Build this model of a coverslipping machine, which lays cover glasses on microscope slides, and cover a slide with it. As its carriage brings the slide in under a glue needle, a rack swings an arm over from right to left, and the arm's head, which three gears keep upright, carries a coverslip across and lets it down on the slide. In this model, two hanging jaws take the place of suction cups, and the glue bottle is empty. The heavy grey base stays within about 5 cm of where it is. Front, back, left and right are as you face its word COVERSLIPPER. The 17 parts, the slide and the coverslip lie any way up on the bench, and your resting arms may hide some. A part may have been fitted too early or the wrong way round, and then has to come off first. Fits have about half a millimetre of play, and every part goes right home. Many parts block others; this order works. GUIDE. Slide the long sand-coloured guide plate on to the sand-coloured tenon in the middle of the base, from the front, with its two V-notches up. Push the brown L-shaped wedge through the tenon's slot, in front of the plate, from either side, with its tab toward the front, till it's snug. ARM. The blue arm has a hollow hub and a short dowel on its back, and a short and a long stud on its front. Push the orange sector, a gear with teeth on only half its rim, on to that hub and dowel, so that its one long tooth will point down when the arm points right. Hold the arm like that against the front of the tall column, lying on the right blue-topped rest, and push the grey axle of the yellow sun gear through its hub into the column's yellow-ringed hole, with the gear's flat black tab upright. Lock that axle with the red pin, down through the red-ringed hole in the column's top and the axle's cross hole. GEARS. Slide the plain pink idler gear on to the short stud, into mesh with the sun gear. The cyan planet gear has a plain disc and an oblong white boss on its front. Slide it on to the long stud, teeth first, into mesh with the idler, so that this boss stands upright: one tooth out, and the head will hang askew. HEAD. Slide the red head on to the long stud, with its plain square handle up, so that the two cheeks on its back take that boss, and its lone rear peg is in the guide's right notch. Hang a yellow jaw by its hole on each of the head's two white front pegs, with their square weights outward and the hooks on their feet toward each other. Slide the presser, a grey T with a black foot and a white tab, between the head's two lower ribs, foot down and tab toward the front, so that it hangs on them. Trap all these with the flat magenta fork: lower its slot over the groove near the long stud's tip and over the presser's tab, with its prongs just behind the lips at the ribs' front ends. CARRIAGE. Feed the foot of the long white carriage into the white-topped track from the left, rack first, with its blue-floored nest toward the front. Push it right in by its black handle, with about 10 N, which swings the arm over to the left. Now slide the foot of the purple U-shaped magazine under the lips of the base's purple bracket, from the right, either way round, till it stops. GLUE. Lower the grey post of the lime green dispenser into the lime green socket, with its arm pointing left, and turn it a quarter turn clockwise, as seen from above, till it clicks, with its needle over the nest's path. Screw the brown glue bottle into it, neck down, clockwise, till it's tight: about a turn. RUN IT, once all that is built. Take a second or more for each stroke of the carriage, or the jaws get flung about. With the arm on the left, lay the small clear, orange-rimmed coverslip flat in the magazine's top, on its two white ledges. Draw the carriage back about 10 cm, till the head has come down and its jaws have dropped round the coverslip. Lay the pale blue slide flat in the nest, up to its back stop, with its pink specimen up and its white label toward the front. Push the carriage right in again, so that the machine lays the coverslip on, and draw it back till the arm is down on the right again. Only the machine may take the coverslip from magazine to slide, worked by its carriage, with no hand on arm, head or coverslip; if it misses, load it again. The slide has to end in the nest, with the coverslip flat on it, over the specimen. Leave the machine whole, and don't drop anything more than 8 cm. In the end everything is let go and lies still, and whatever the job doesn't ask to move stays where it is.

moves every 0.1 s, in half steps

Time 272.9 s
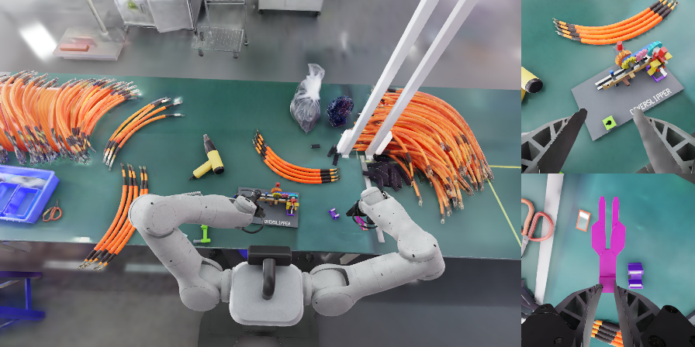C561 R619812369506597524408514463017e620700291 L497782370518585550582516445058e431674314

R439434514528478498490e511486429
R431436515528476500490e509496433
R425436515528476502490e510502437
R421436514528476502490e508508441
R419438514528478500490e509512449
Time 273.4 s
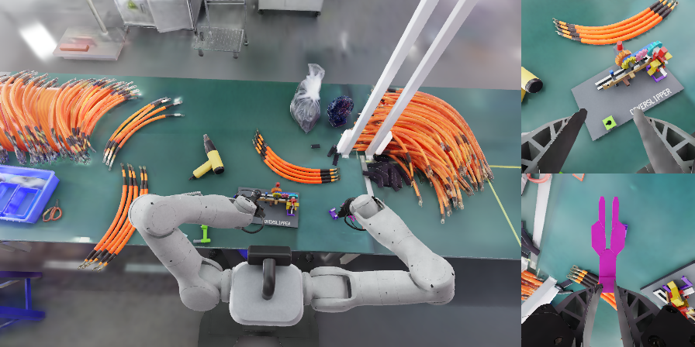C561 R601796373499588547418526449017e622700275 L497782370518585550582516445058e431674314

R423442511526480500490e507516457
R428448509522482502490e506516466
R442456508520484503490e504514472
R456466505516488501490e503510480
R474480502508494499490e501506490
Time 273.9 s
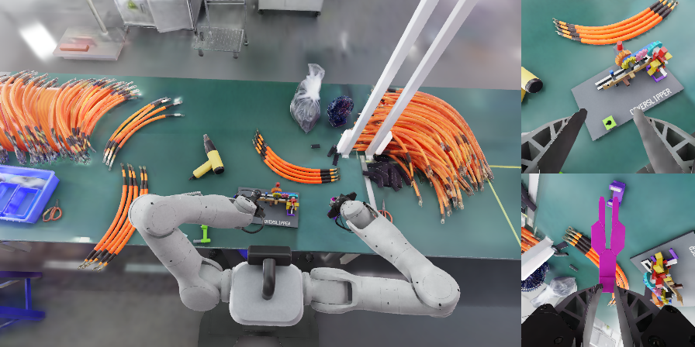C561 R587786374490579561425534443017e623703268 L497782370518585550582516445058e431674314

R490492503e500502498
hold
hold
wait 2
Re500498500
R500500504502500498490e500498502
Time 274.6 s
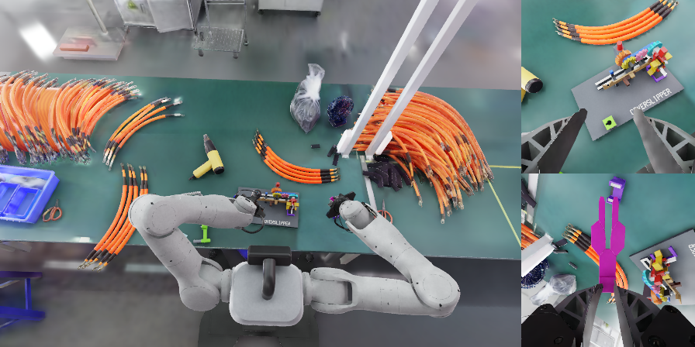C561 R586785375491578561426535443017e624703268 L497782370518585550582516445058e431674314

R501500508504498498490e498496506
R497502510504496496490e499494510
R499504512506496494490e499494516
R495504516507496491490e497494520
R491506517507494489490e498494526
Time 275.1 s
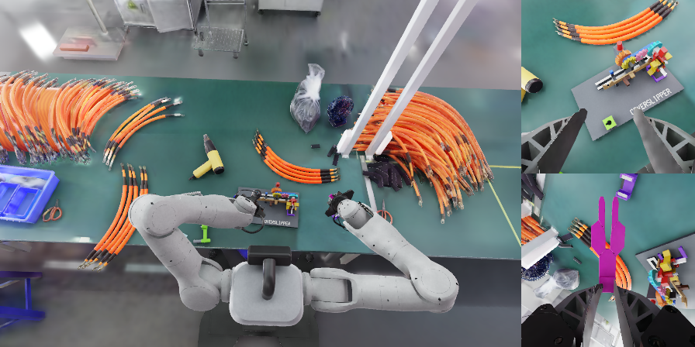C561 R585785378493575565430542443017e623702271 L497782370518585550582516445058e431674314

R483508519507492491490e498494528
R479508521507492491490e498496532
R478508524509490491490e497496536
R470508526511488491490e497498538
R464510525512488493490e497502542
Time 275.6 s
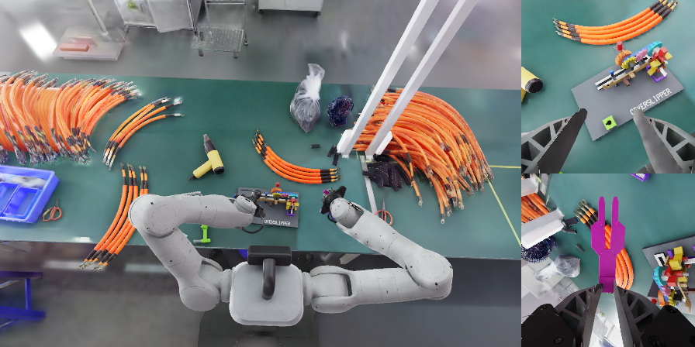C561 R579787385492569572438553442017e623702280 L497782370518585550582516445058e431674314

R454512523512486495490e497506544
R448514524514486497490e497510546
R441514522514486501490e495514548
R433514517514486503490e495520548
R427512515514486505490e495526550
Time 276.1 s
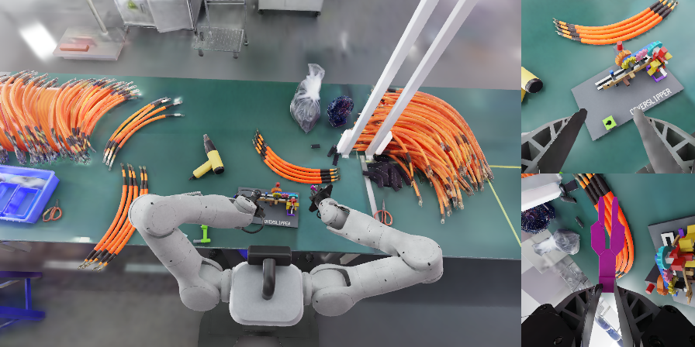C561 R564788391483558580446562443017e622706292 L497782370518585550582516445058e431674314

R420512510515486509490e495532550
R418510506515486511490e495536548
R416508502513488515490e495542546
R416506498513490519490e495548542
R419502494515492521490e495554538
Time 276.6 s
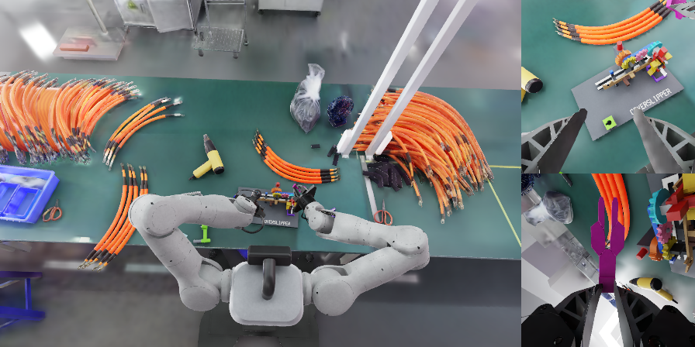C561 R543788393468542585443563447017e621716303 L497782370518585550582516445058e431674314

R425500491514496523490e492556535
R429496489512498525490e492560529
R437492486510500527490e494564523
R447492486510504529490e493566517
R457488485510506531490e493566511
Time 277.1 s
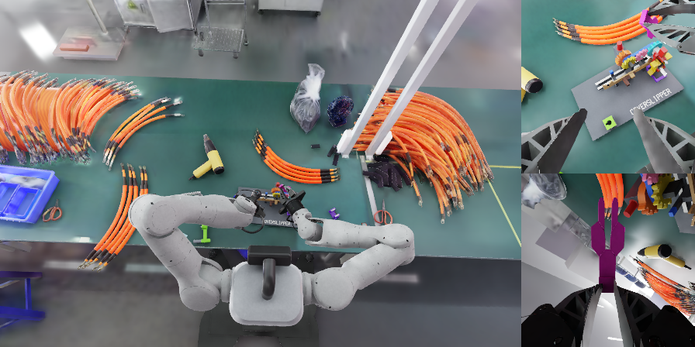C561 R528785391461522589428554455017e619731308 L497782370518585550582516445058e431674314

R469490484506508532490e494566502
R481490487506512532490e494566496
R491492487506516532490e491566493
R503496488504518530490e493562486
R511496489502518528490e495558480
